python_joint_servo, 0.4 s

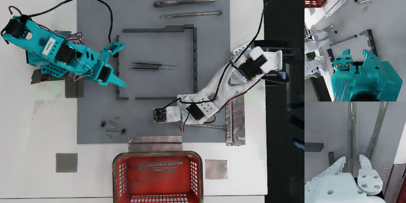R joints -40 0 30 58 55, -136 -96 17, -2 2 -100, -100 -10 2, 21. L joints 32 -84 79 55 7, -68 79 67, -27 -57 -78, 23 74 -63, 25. Camera -117 -19 865, 1 2 -100, 5 -100 -2
right.servo_j([-0.705, 0.008, 0.522, 1.012, 0.952])
right.gripper.move(0.021)
left.servo_j([0.554, -1.469, 1.371, 0.966, 0.127])
left.gripper.move(0.025)

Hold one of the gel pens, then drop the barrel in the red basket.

right.servo_j([-0.703, 0.028, 0.516, 0.988, 0.960])
right.gripper.move(0.020)
